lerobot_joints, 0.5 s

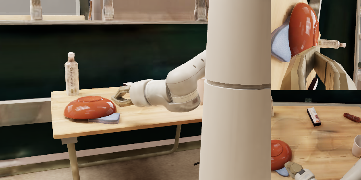R joints -10 78 79 133 13 -83 -161, 424 175 91, 81 54 -24, 20 13 97, 32. Camera -490 403 345, 92 -30 -24, -31 -95 0
{"j1.pos": -10.0, "j2.pos": 77.7, "j3.pos": 79.1, "j4.pos": 132.8, "j5.pos": 13.4, "j6.pos": -83.4, "j7.pos": -160.6, "grip.pos": 22}

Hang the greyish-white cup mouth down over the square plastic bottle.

{"j1.pos": -20.1, "j2.pos": 73.4, "j3.pos": 83.1, "j4.pos": 138.4, "j5.pos": 14.3, "j6.pos": -81.2, "j7.pos": -153.4, "grip.pos": 74}
